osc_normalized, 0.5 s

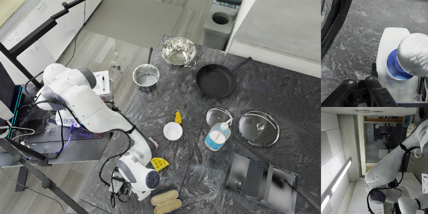R 308 -455 127, -51 17 -85, 31 95 0, 46. Camera 519 -640 1291, 1 45 -89, 100 -8 -2

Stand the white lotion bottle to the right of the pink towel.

[0.005, 0.002, 0.000, 0.000, 0.000, 0.000, 0.86]
